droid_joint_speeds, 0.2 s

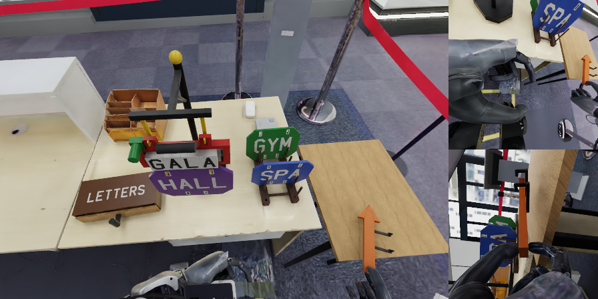R joints 22 3 -12 -99 -62 -38 4, 262 -387 32, 100 5 -7, -6 -16 -99, 11, tips 71 115 116, 58 129 126, 38 110 68, 21 117 74, -1 120 70. L joints -22 10 -69 -80 2 -2 1, 225 -60 103, -48 -76 -43, -88 44 21, 49, tips 55 -87 138, 44 -153 138, 17 -115 74, -1 -124 83, -22 -128 77. Camera 227 -36 638, 58 0 -82, -4 -100 -3

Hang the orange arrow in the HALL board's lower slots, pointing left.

[-0.01, -0.03, 0.12, -0.05, 0.13, 0.03, -0.02, 1.00, 0.000, 0.000, 0.000, 0.000, 0.000, 0.000, 0.000, 0.000, 0.000, 0.000, 0.000, 0.000, 0.000, 0.000, 0.000, 0.01, 0.09, 0.00, -0.16, -0.16, 0.15, 0.16, 0.50, 0.000, 0.000, 0.000, 0.000, 0.000, 0.000, 0.000, 0.000, 0.000, 0.000, 0.000, 0.000, 0.000, 0.000, 0.000]
